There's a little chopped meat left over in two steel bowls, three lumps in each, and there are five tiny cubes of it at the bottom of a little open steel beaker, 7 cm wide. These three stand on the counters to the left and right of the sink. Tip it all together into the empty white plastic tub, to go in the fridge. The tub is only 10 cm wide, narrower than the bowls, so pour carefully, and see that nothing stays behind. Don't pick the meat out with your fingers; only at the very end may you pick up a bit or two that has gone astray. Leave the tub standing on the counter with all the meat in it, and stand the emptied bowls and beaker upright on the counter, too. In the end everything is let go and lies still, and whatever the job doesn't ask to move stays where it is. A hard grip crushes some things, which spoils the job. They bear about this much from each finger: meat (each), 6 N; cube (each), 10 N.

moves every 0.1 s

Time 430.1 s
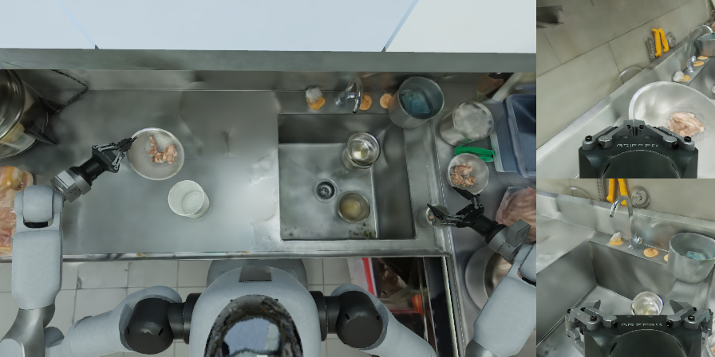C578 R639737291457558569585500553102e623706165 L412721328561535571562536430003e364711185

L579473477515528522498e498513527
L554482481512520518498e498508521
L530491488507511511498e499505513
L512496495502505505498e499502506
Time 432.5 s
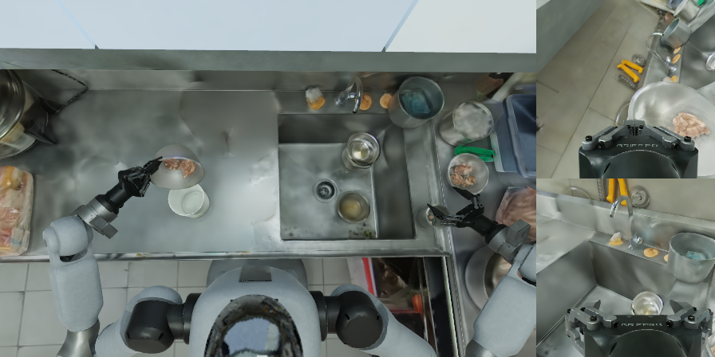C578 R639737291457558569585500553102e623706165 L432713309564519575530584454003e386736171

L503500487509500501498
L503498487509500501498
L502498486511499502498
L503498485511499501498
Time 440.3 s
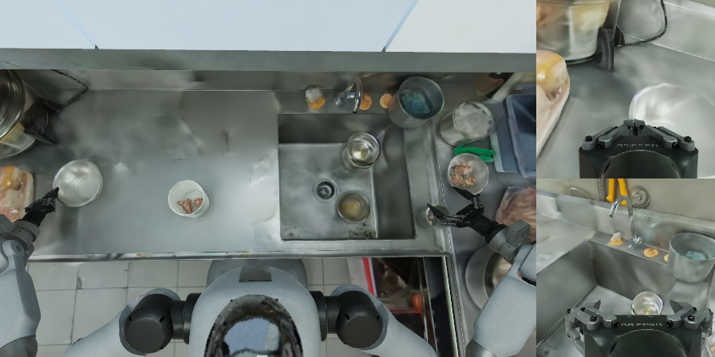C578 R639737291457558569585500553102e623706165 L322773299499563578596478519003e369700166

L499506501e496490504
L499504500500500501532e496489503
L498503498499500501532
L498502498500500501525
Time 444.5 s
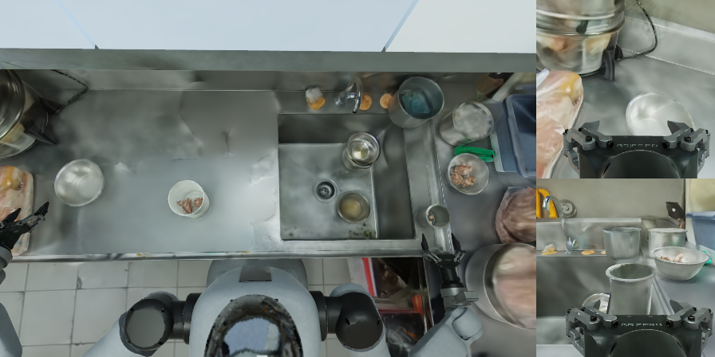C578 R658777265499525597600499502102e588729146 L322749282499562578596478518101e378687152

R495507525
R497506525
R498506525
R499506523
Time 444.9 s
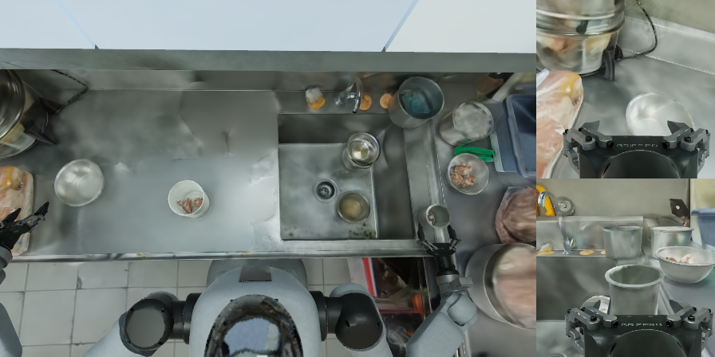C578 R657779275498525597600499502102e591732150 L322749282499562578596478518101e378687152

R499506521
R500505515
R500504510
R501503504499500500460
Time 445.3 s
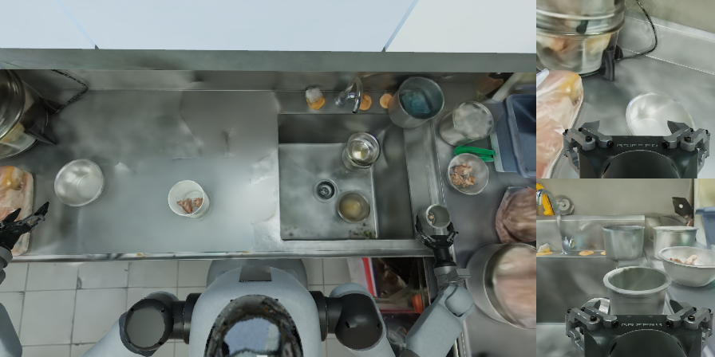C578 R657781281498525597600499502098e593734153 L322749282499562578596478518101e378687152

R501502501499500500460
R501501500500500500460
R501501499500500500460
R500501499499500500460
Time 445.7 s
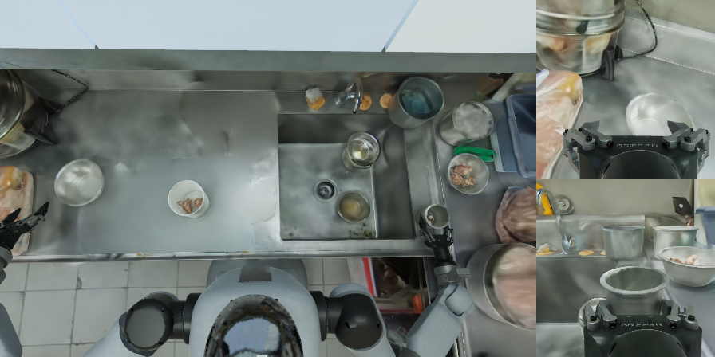C578 R657781281498525597600499502071e593734153 L322749282499562578596478518101e378687152

R500501499499500500460
R500501499500500500460
R500494499
R499486500
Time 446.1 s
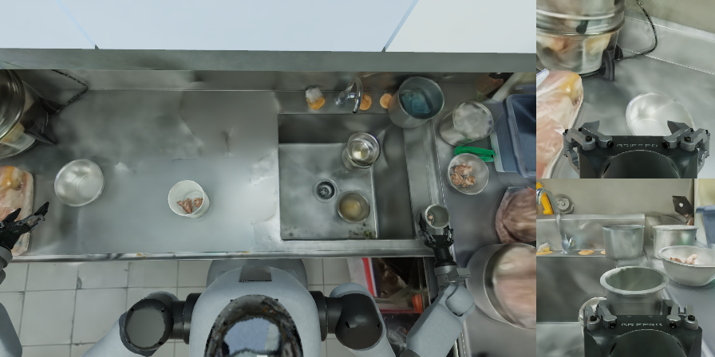C578 R657780280498526597600499502071e593734152 L322749282499562578596478518101e378687152

R484471503502496498490
R469460506505493495490
R457460507506491494490
R452463508506490494490
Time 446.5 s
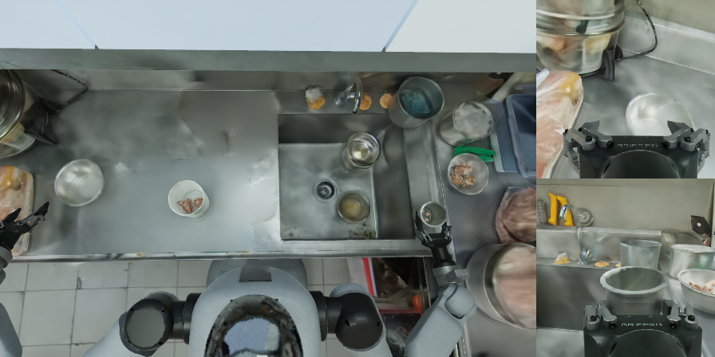C578 R644767282490521597599493511071e590731148 L322749282499562578596478518101e378687152

R451464508506489495490
R451464508507489494490
R452464508507489494490
R451464508506489494490
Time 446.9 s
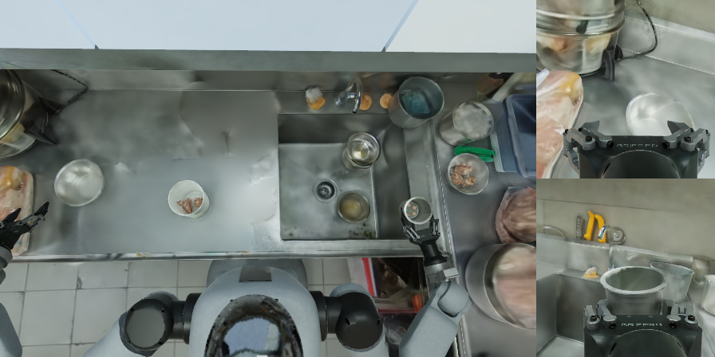C578 R625754285477514596596484525071e586729145 L322749282499562578596478518101e378687152

R451464508506489494490
R450465507507489494490
R451465507507489494490
R451465507507489495490
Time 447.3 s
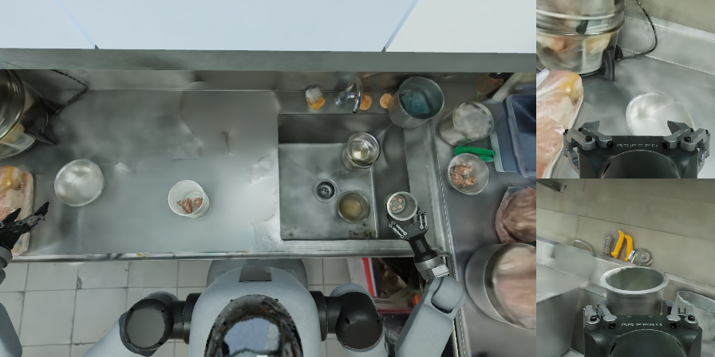C578 R606742288463508593589475537071e585728143 L322749282499562578596478518101e378687152

R451464507507489494490
R451465507506489494490
R460471506505491495490
R469478504504494497490
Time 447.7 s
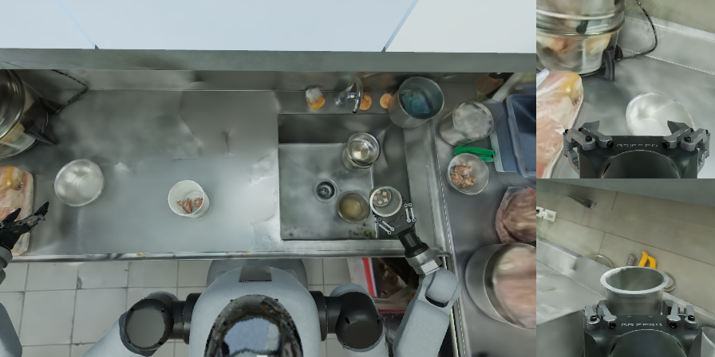C578 R590730290452505588582466546071e586727144 L322749282499562578596478518101e378687152

R484488502502497498490
R494494501
R499497500
R499498500
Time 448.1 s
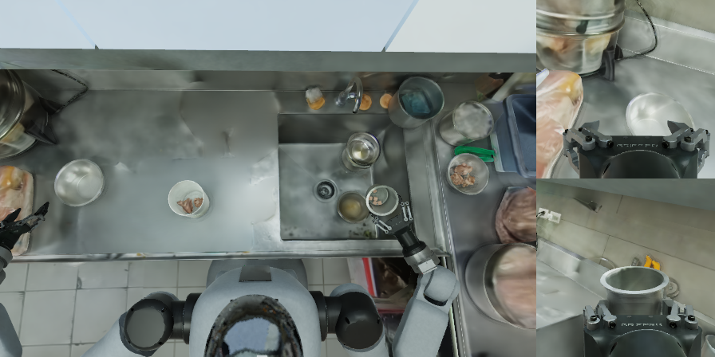C578 R587729290451505587581465547071e586728144 L322749282499562578596478518101e378687152

R499498500
R499498500
R499498500
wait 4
R499501501e499503501
R496504504501499501490e499507504
R490508509502499503490e498514509
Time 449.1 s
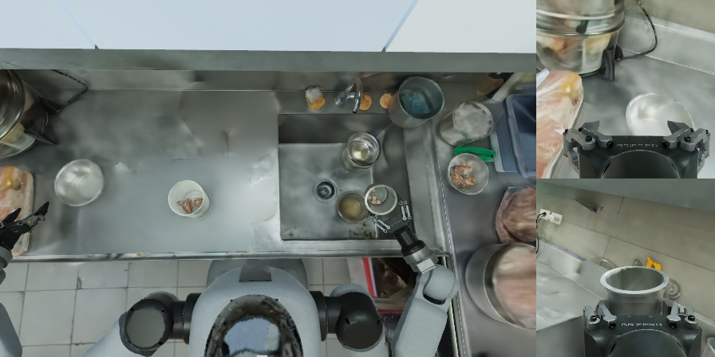C578 R586729291450503587580465548071e586730145 L322749282499562578596478518101e378687152

R485513514502498504490e497521514
R479515519503496505490e496528519
R471516524504495506490e495533525
R461516529504494506490e494536530
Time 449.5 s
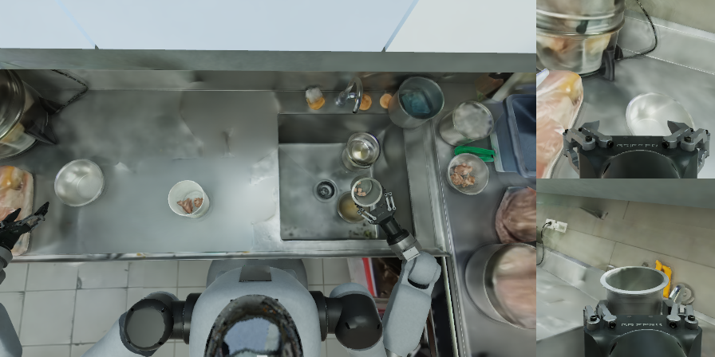C578 R576735299445497583580468551071e584740153 L322749282499562578596478518101e378687152

R451513533505492506490e493538536
R441509536506489505490e494539544
R430505538507487504490e493539550
R419499537507485503490e493537556
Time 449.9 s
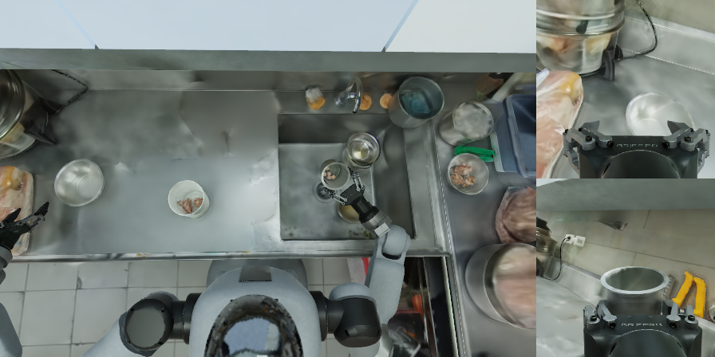C578 R550739313433488573572467561071e581755171 L322749282499562578596478518101e378687152

R409492534508483501490e492533561
R402486530510482499490e492529566
R397481523511481497490e492524569
R393479514512480495490e492518572
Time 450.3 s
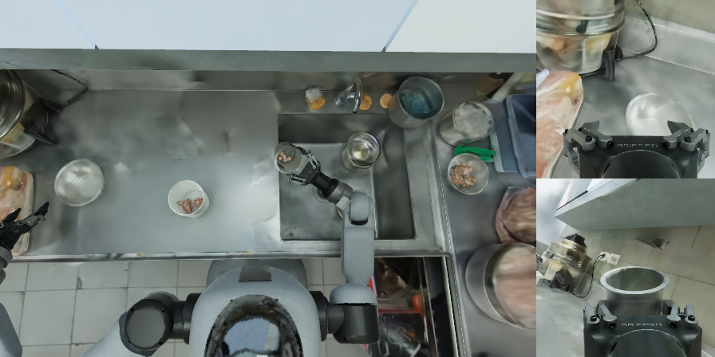C578 R511735323416483552554456572071e578766196 L322749282499562578596478518101e378687152

R393477505514479492490e492511574
R395479496515479489490e492505575
R401482488516480488490e493498573
R408487481517481487490e493493569
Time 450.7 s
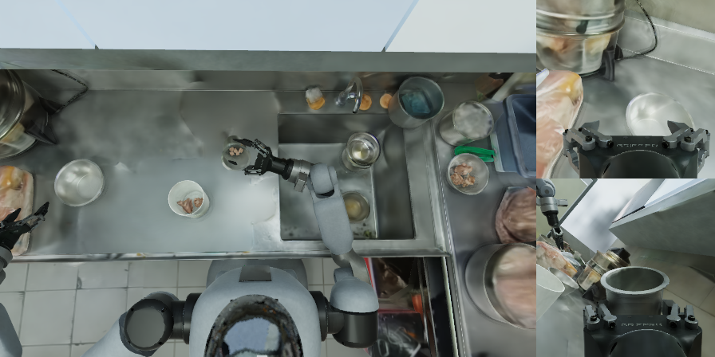C578 R470728320403489523524434571071e575767225 L322749282499562578596478518101e378687152

R417494477517483485490e493488565
R428500475517485484490e494484560
R438506475517486485490e494481555
R449510477516488486490e494479549
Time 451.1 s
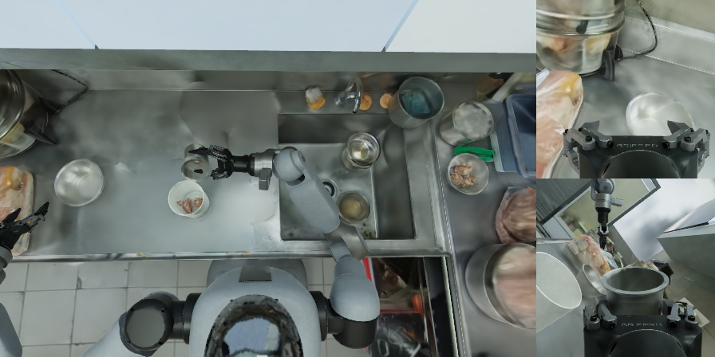C578 R443729311400508503495416555071e573761248 L322749282499562578596478518101e378687152

R459514481515490486490e495479542
R469514485513491488490e495480536
R477513489510493490490e496483528
R484511493508496493490e497487520
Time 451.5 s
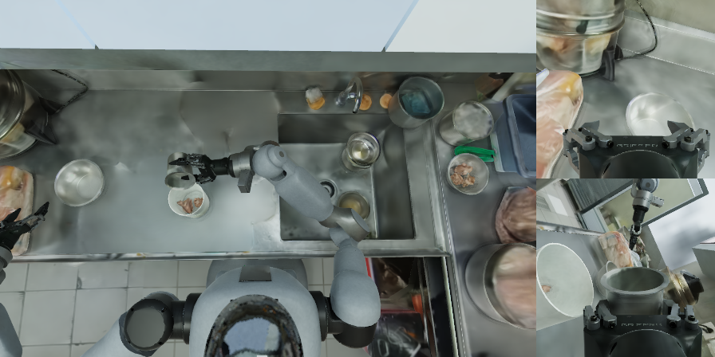C578 R432734305403523494476411538071e571754261 L322749282499562578596478518101e378687152

R490507496505498496490e498492511
R496503498e499497505
hold
hold
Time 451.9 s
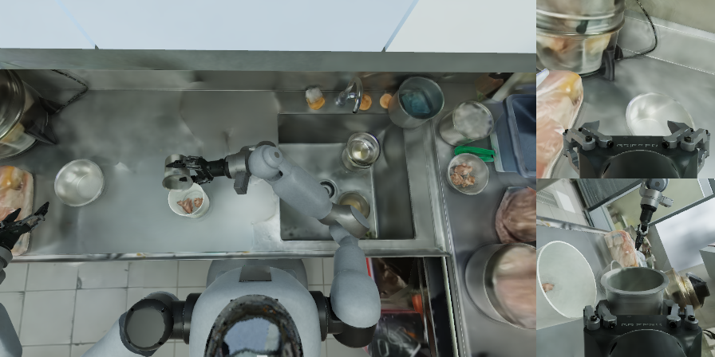C578 R430735304404526494474410535071e571753263 L322749282499562578596478518101e378687152

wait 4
R500500500504500501490
R500500500508500502490
R501501496513499503490e514496499
R501501495517499503490e518496498
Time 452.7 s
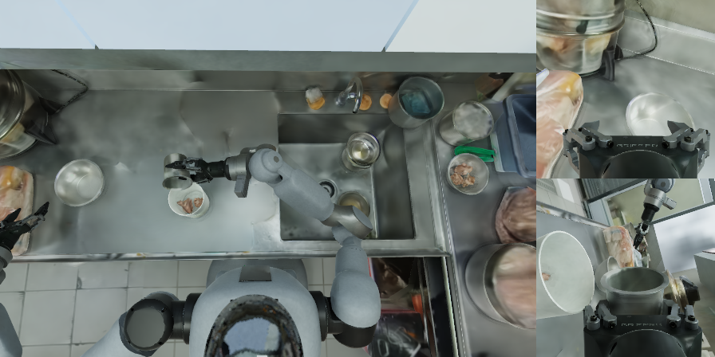C578 R430735304403523498477405522071e574753262 L322749282499562578596478518101e378687152

R502501494518499503490
R502499493518499504490
R503502493518500504490
R503502492518500504490
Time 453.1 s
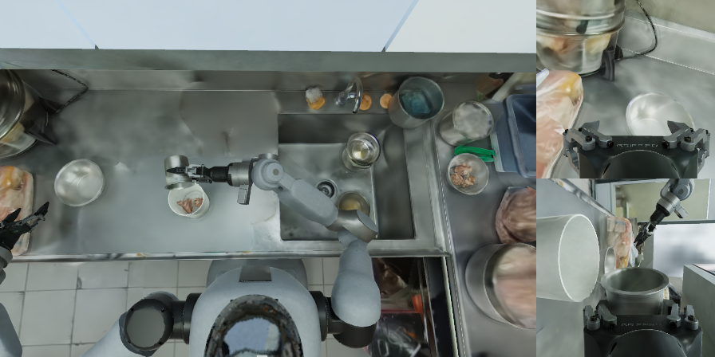C578 R431735303402517504483402494071e579753259 L322749282499562578596478518101e378687152

R502501491516499504490e516497495
R501501491515499504490e516494498
R502502494513500502490
R502501493511500502490
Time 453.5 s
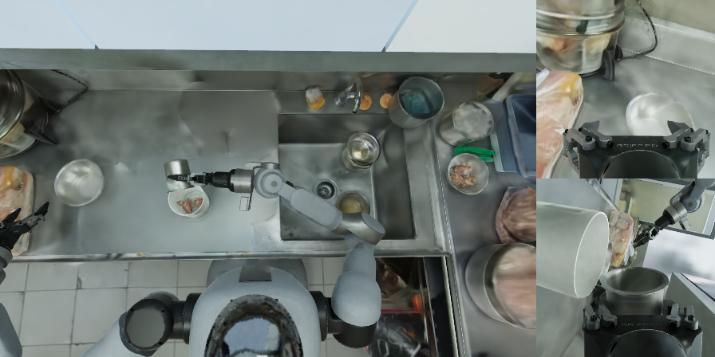C578 R432734301401511506488404474071e583752257 L322749282499562578596478518101e378687152

R501500494510499502490
R501502494509499502490
R501501495508500502490
R502501494508500502490e509496499
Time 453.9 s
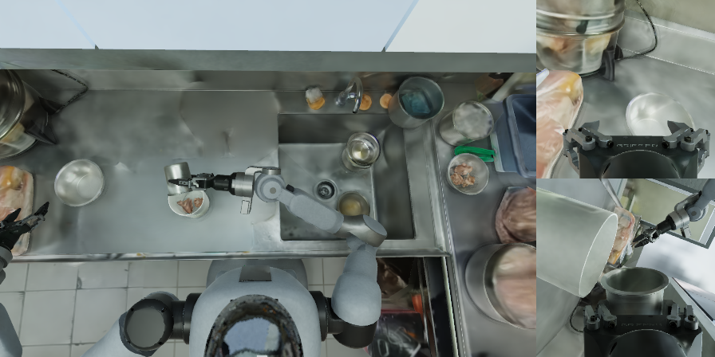C578 R432734299400507507491408461071e585753255 L322749282499562578596478518101e378687152

R502499494508500502490e509495500
R502500495509500501490
R501498495509500502490
R501498495509500502490
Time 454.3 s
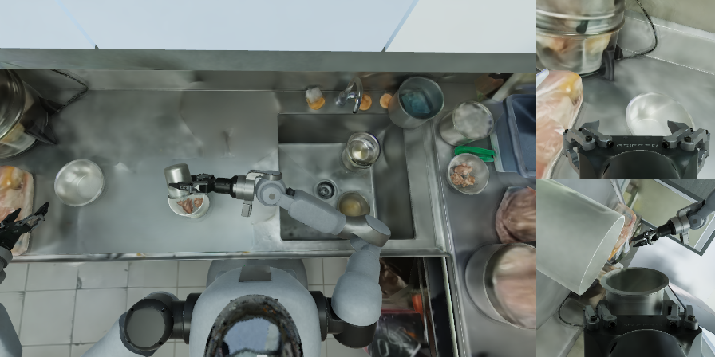C578 R432733297400503508494414449071e588752255 L322749282499562578596478518101e378687152

R501500494508500502490
R501500494508500502490
R501500494509500502490
R502500495509500502490
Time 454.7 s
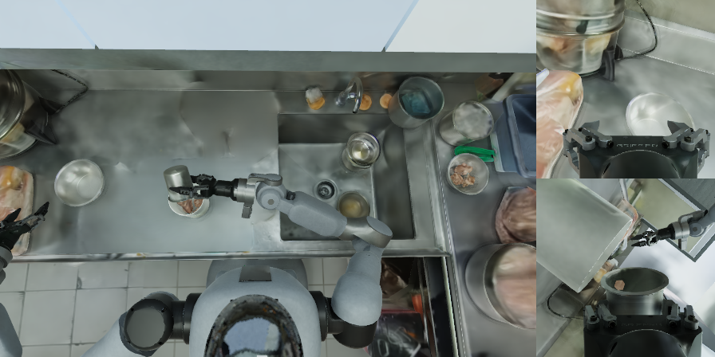C578 R433732295400498508496422438071e589751254 L322749282499562578596478518101e378687152

R502500495506500501490
R501501496504500501490
R500497499500500500490
R500496502495500499490
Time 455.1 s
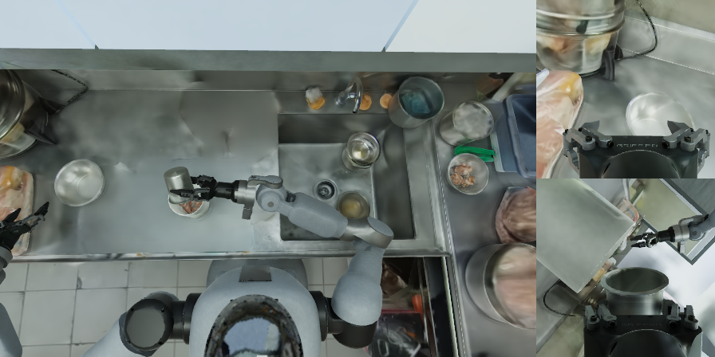C578 R433732295400498508496423436071e590751254 L322749282499562578596478518101e378687152

R499490506488500498490
R498487508483500497490
R498485509483500496490
R499485509484500496490
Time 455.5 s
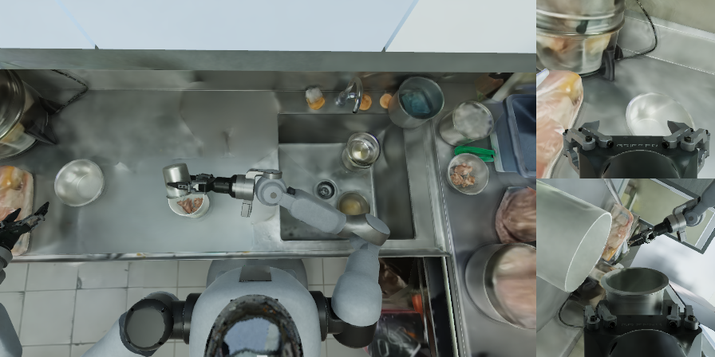C578 R432729298400506508492411456071e586751257 L322749282499562578596478518101e378687152

R499489509484500497490
R498495508484500497490
R498500508483500496490
R499499509483500496490
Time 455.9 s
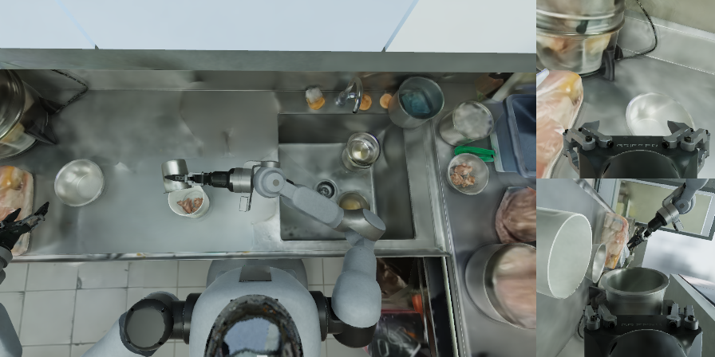C578 R431728300401513504486403480071e583750261 L322749282499562578596478518101e378687152

R499498510484501496490e495491514
R499498510484501496490e496490515
R499498507483500496490
R499498507483500496490
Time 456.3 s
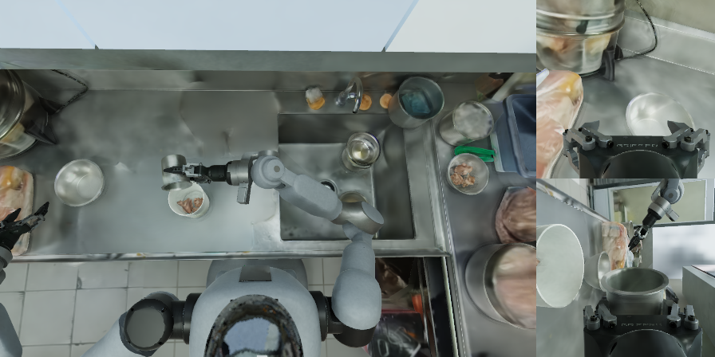C578 R431727302402520500480402504071e580747266 L322749282499562578596478518101e378687152

R500497508483501496490
R500498508483501496490
R499498506483501497490
R499499506483501497490e497489513
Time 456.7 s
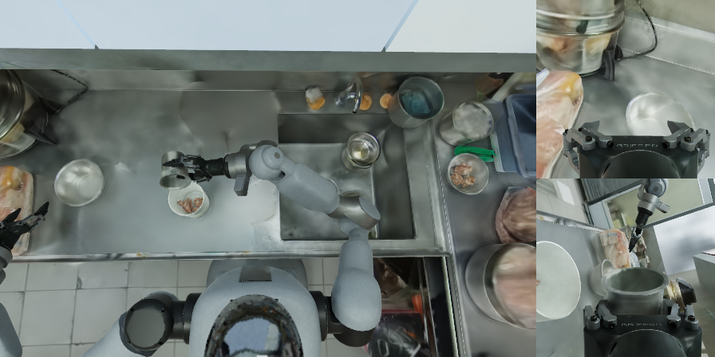C578 R430727304403524495476408529071e577745270 L322749282499562578596478518101e378687152

R500499504490500498490e500490510
R501501504
R501502502
hold
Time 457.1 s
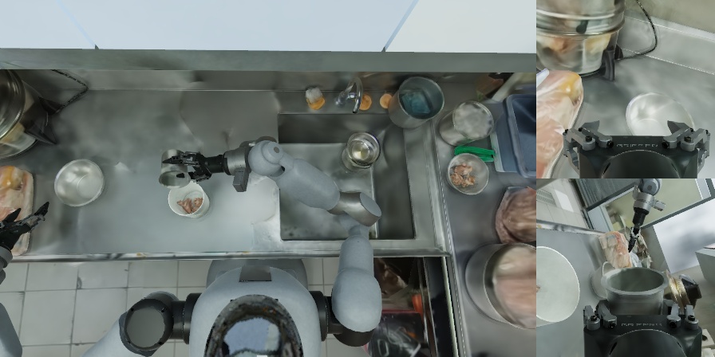C578 R430727305403525494474410534071e578743271 L322749282499562578596478518101e378687152

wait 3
R507506504496502499490e504503495
R524523514486506498490e513512482
R548546523472511498490e525522463
R571568524461515497490e535527445
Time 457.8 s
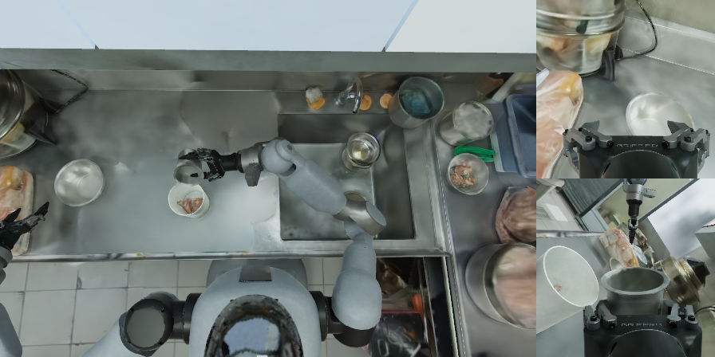C578 R443738310404527496476423560071e584747262 L322749282499562578596478518101e378687152

R587581516454517497490e540525433
R594580501452516498490e541518427
R594572487455514499490e539508428
R585556479461512501490e535500436
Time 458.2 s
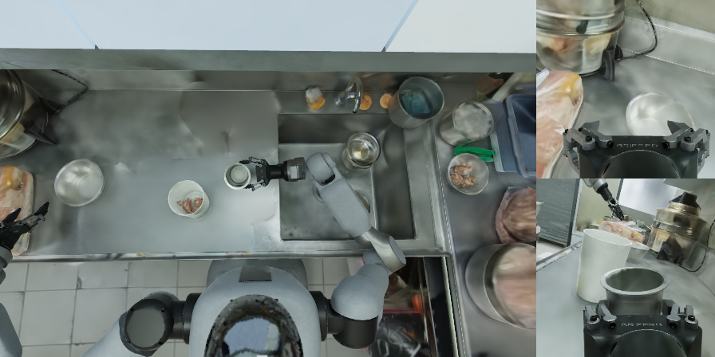C578 R479767308404526497491477597071e599754237 L322749282499562578596478518101e378687152

R568539478470509501490e527495449
R542523485482506500490e516495469
R517509494493503500490e506498487
R504502498
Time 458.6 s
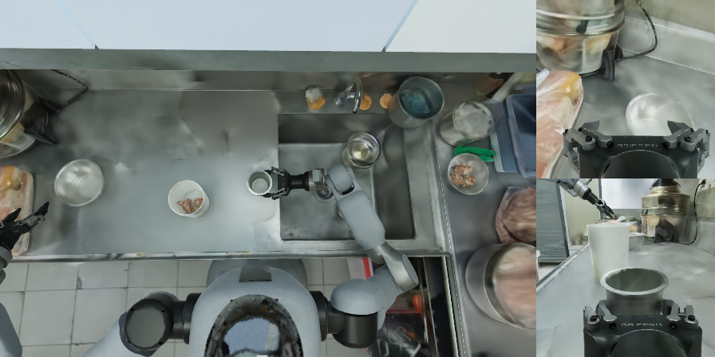C578 R494775303403526498498499600071e606752225 L322749282499562578596478518101e378687152

hold
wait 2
R500504499
R500508499
R500512500
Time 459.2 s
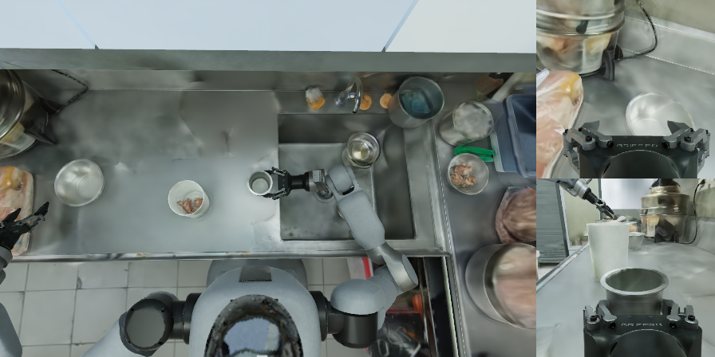C578 R494777304403525499498498600071e605753224 L322749282499562578596478518101e378687152

R499514499
R499511499
R499508499
R499504499500499500532
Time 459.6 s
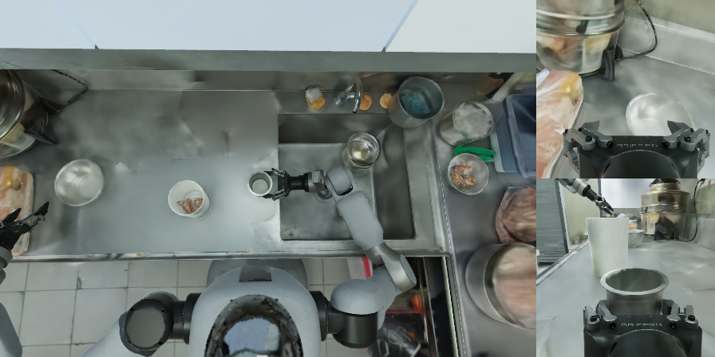C578 R494780304403525498498499600072e605753224 L322749282499562578596478518101e378687152

R499502499500499500532
R500502500500500500528
R500501500500500500511
hold
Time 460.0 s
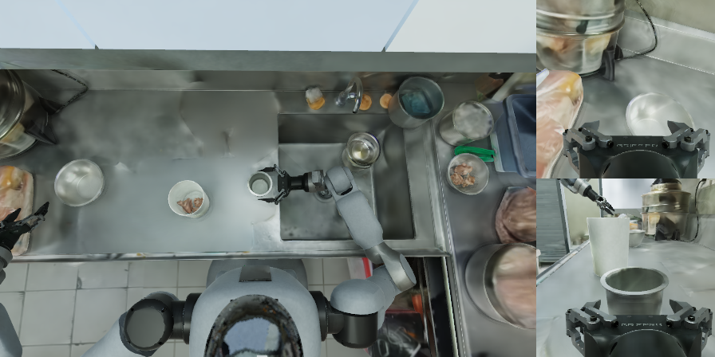C578 R494780303403525498498499600102e605753224 L322749282499562578596478518101e378687152

hold
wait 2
R508494499
R516486500
R529475502e524481497
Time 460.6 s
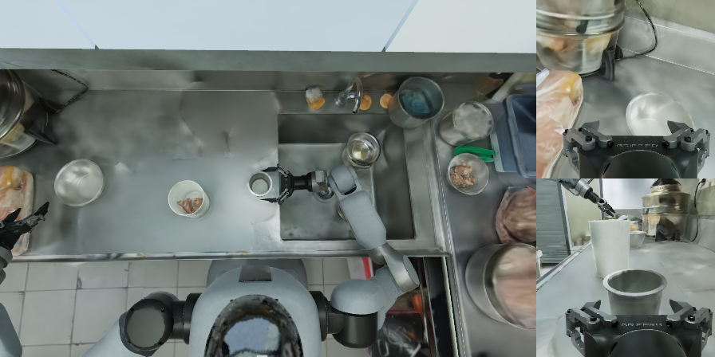C578 R498777303403525497497500600102e607751224 L322749282499562578596478518101e378687152

R536469501e529475497
R535472502501500499460
R529475501501500499460
R516485501501500500460
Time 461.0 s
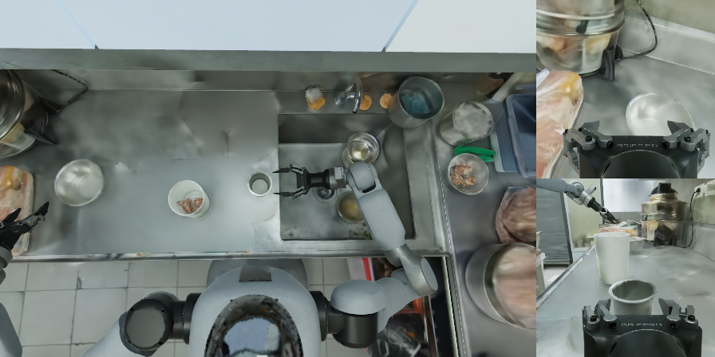C578 R511767304403525498497499600067e616744223 L322749282499562578596478518101e378687152

R506494501501500500461
R500499499500500500473
R500499499500500500485
hold
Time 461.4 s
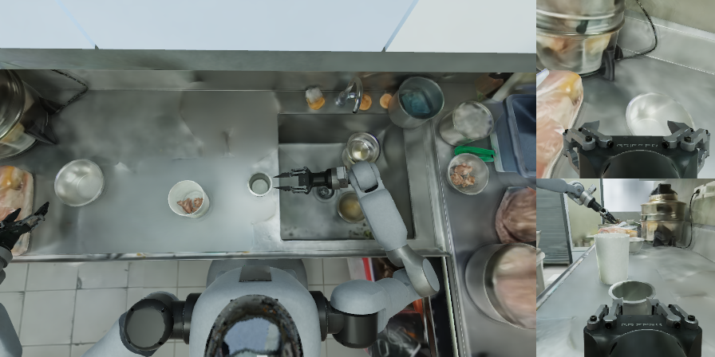C578 R511766304403525498497499600035e617743222 L322749282499562578596478518101e378687152

hold
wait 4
R501500502499501500500e502498500
R504500504498502500500e507492502
R510501507496503499500e514483504
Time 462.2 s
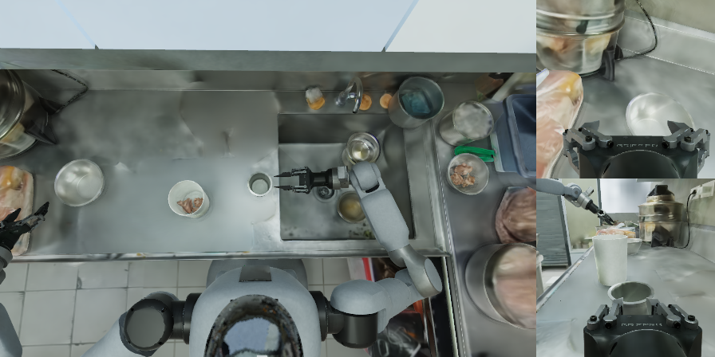C578 R512765305403525499499501600035e619740223 L322749282499562578596478518101e378687152

R518502512494505498500e520474506
R527504518492508497500e525465506
R537508523490512495500e528457504
R551511529488516494500e529449500
